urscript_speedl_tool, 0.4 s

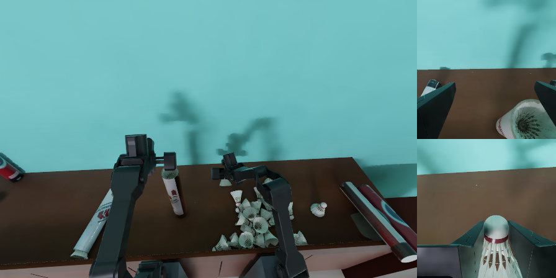R 87 876 584, -19 80 57, 98 16 12, 25. L -212 540 430, -7 64 77, 100 2 7, 86. Camera 983, 0 71 70, 100 1 0

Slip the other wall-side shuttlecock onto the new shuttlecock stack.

speedl(in_tool([0.009, 0.000, 0.000, 0.00, 0.00, -0.01]), a=5) # right
rq_move(185) # right
speedl(in_tool([0.000, 0.000, 0.000, 0.00, 0.00, 0.00]), a=5) # left
rq_move(0) # left
